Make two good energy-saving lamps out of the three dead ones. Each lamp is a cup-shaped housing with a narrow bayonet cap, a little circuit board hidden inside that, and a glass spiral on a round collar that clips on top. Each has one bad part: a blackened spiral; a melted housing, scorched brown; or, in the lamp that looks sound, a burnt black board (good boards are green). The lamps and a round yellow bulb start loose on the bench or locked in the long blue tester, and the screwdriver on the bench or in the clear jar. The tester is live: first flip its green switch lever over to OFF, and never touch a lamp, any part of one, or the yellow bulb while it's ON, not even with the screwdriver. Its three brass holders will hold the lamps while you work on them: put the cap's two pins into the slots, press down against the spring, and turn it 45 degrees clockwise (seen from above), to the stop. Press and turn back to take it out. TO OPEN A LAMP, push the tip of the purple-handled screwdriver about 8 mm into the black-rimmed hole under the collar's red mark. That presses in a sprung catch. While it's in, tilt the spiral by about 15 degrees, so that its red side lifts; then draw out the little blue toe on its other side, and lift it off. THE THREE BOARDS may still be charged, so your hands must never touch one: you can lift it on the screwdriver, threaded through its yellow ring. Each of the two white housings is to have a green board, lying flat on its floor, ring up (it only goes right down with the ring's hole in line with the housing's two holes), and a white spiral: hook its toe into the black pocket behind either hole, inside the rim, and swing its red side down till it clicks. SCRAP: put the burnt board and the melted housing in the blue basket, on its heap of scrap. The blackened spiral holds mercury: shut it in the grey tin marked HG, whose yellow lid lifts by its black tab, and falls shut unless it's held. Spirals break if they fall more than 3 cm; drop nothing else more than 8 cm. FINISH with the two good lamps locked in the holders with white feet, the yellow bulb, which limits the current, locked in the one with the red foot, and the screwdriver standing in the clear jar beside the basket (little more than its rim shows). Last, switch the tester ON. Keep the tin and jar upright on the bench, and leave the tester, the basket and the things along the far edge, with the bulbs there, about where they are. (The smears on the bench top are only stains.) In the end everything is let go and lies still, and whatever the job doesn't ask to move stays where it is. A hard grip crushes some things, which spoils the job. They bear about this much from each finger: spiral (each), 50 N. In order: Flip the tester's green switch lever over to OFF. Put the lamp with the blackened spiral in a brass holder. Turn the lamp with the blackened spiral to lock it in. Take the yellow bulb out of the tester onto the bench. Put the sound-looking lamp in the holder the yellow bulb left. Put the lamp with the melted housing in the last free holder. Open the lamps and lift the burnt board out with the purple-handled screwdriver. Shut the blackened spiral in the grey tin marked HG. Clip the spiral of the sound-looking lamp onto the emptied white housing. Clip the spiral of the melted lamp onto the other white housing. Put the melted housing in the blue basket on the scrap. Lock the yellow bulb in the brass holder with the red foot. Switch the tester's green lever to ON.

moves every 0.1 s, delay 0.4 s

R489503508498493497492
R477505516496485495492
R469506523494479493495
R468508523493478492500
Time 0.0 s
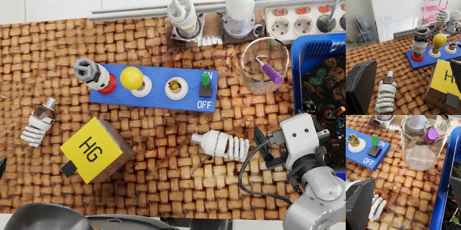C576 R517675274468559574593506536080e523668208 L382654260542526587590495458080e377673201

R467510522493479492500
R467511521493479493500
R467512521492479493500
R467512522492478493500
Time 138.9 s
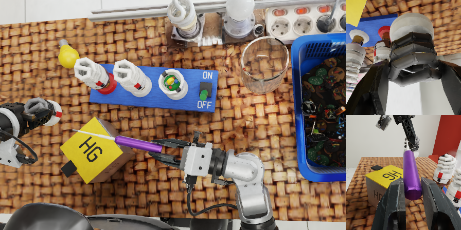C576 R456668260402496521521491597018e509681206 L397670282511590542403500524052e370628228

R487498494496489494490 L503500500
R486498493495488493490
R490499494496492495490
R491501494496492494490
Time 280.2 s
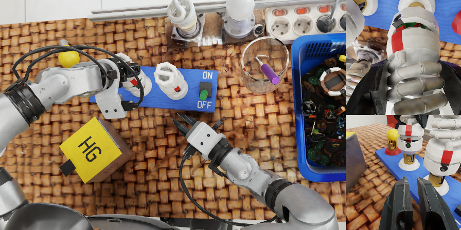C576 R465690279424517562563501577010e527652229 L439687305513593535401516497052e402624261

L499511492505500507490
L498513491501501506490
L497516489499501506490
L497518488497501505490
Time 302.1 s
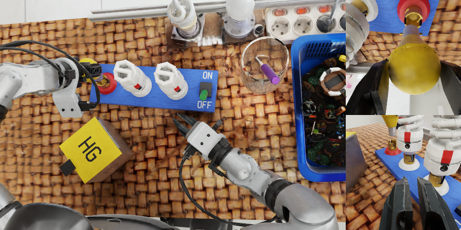C576 R465690279424518562563501577010e527652229 L418683305508594534400507504052e388630256

hold
hold
hold
hold
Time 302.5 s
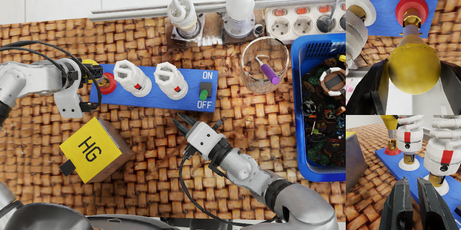C576 R465690279424518562563501577010e527652229 L418685305506594533400504507052e389630257

hold
hold
hold
hold
hold
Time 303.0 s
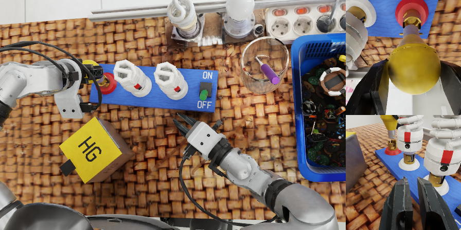C576 R465690279424518562563501577010e527652229 L418685305506594533400504507052e389630257

L500502500500501501490
L500503501
L500504501500502501490
L499504501500502502490
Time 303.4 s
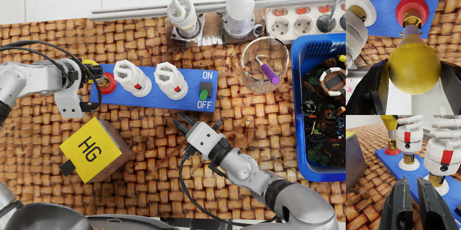C576 R465690279424518562563501577010e527652229 L418685305506594533400505506052e389630257

L498505500500503503490
L499504500500503502490
L499503500
hold
hold
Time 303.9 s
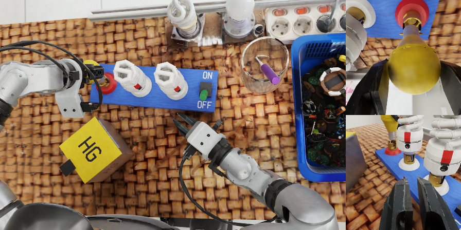C576 R465690279424518562563501577010e527652229 L418686305506594532400504507052e389630257

hold
L500501500
L500502500
L500503500
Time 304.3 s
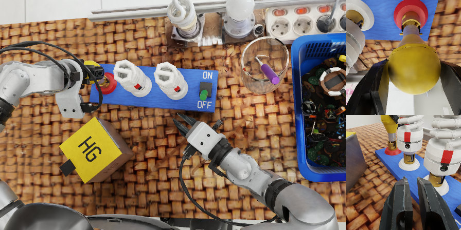C576 R465690279424518562563501577010e527652229 L418687305506595532400503509052e389631258

L500503500
L501503500
L501503500
L501504500
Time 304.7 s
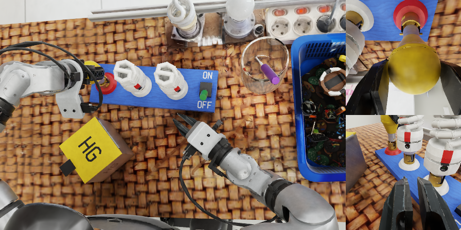C576 R465690279424518562563501577010e527652229 L418688305506595532400503509052e389631258

L501504500
L501504500
L501504500
L501504500
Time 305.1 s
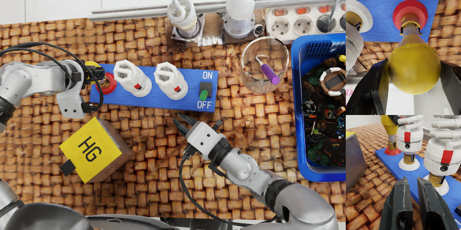C576 R465690279424518562563501577010e527652229 L418689305506595532400503509052e389632258

L501504501
L501504500
L501504501
L500504501
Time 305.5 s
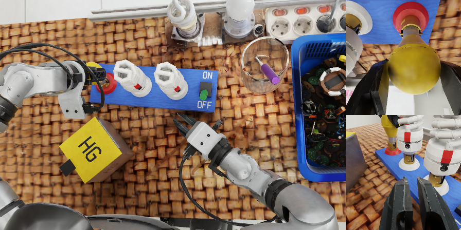C576 R465690279424518562563501577010e527652229 L418690305506595532400503509052e389632258

L500504501
L500504501
L500502501
hold
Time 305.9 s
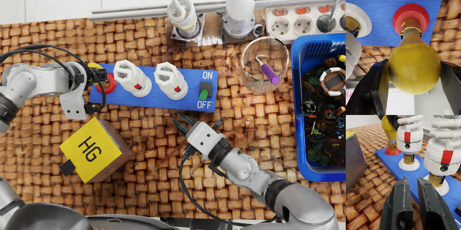C576 R465690279424518562563501577010e527652229 L418692305505595532400503509052e389633258

L500500500
hold
hold
hold
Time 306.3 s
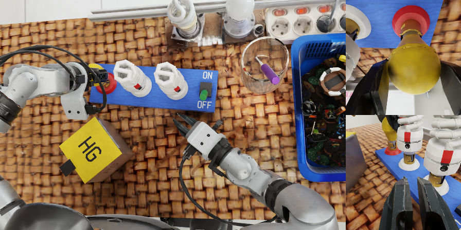C576 R465690279424518562563501577010e527652229 L418693305506595531400503509052e389633258

hold
L499502499499500500490
L499505498
L499507497498500501490
L499508497
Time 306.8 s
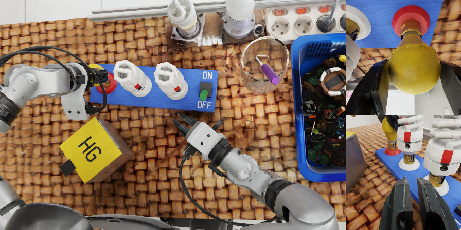C576 R465690279424518562563501577010e527652229 L418693305505595532400503509052e389633258

L498508496497500501490
L498508495497500501490
L498509495497501501490
L498509495497501501490
L498508495497500501490
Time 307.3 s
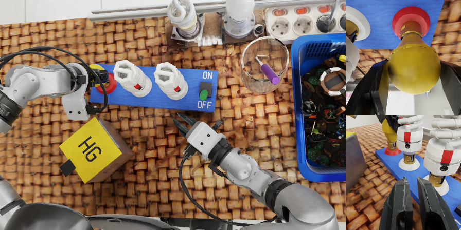C576 R465690279424518562563501577010e527652229 L418694305505595532400503509052e389634258

L498508495497500501490
L498508495497500502490
L499508495497507502490
L498507495497514502490
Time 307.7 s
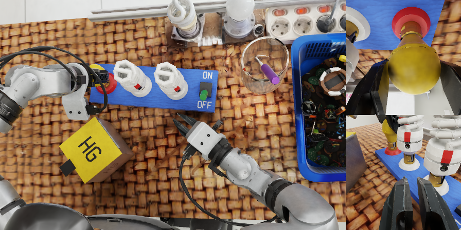C576 R465690279424518562563501577010e527652229 L418694305506595531400503509052e390634258

L498507495498520501490
L498507496498521502490
L498507496498521502490
L498506496498521502490
L498506496498521502490
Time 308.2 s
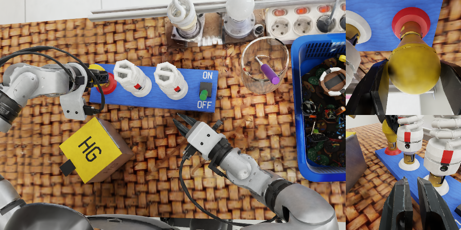C576 R465690279424518562563501577010e527652229 L418694305509595531402503518052e390634259

L498505496499521502490
L498505497499521502490
L499505497499521502490
L499505497499521502490
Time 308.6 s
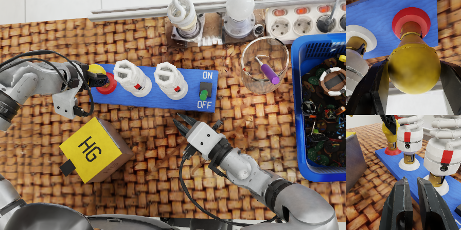C576 R465690279424518562563501577010e527652229 L418694305516595528409504542052e390633259

L498504497499521502490
L498504498500522502490
L499504498500522502490
L500500499501514502490
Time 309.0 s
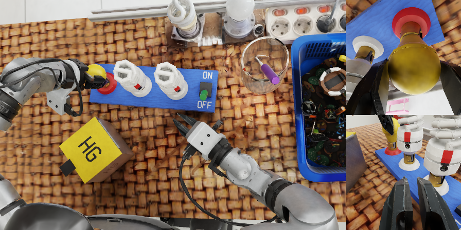C576 R465690279424518562563501577010e527652229 L419694305523594523422504562052e391632259

L500496501501505502490
L500497501e505493500
L500497501e505493500
L501498501
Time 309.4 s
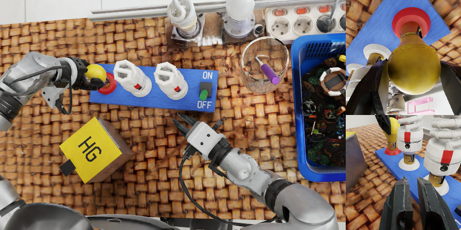C576 R465690279424518562563501577010e527652229 L419694305528594518438504579052e391632259

L501498501
L501498501
L501498501
L501498501
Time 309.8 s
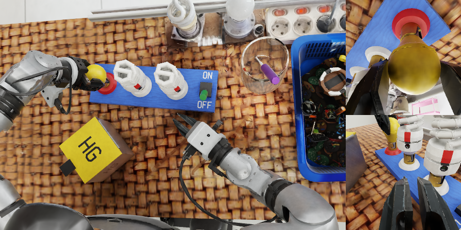C576 R465690279424518562563501577010e527652229 L419694305527595517441503580052e392630259

L501498501
L501498501
L501498501
R506504501498507499500 L501498501500500499518
